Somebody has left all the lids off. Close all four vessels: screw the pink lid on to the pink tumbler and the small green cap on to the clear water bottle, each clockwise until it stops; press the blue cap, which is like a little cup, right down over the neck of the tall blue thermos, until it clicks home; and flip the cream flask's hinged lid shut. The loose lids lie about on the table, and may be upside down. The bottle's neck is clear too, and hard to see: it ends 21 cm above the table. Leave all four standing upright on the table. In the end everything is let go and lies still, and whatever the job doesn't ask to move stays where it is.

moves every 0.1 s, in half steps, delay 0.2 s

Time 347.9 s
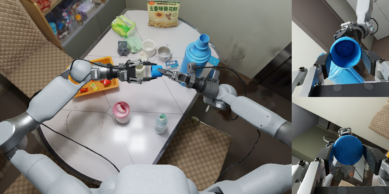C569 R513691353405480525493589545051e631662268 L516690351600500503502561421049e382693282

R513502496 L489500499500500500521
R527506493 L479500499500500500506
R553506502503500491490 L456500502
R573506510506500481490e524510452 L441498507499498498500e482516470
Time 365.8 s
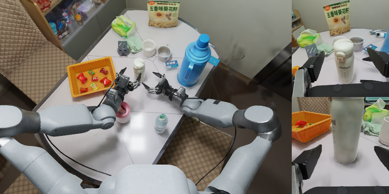C569 R505769385427523565567501575090e612689295 L490735377537532587592500461075e389663289

hold
hold
hold
hold
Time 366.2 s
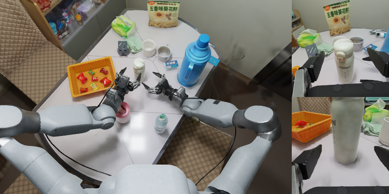C569 R505769385427523565567501575090e612689295 L490735377537532587592500461075e389663289

hold
hold
hold
hold
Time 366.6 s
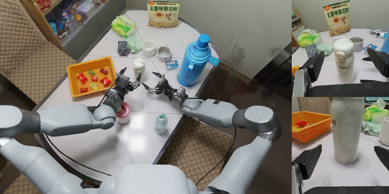C569 R505769385427523565567501575090e612689295 L490735377537532587592500461075e389663289

hold
hold
hold
hold
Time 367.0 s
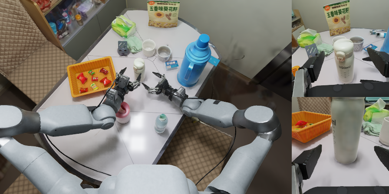C569 R505769385427523565567501575090e612689295 L490735377537532587592500461075e389663289

done
